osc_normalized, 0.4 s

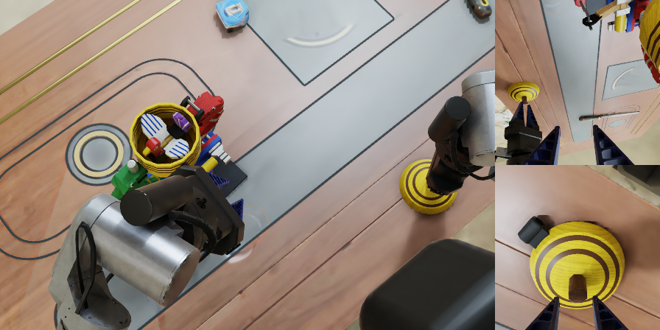R 239 -319 64, -2 -7 -100, -48 87 -5, 29. L 377 22 297, 16 -50 -85, 98 -2 19, 30. Camera 142 183 1201, 26 -21 -94, -63 -78 0

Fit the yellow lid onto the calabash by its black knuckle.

[-0.001, -0.008, -0.066, 0.000, 0.000, 0.000, 0.43, 0.000, 0.000, 0.000, 0.000, 0.000, 0.000, 0.42]
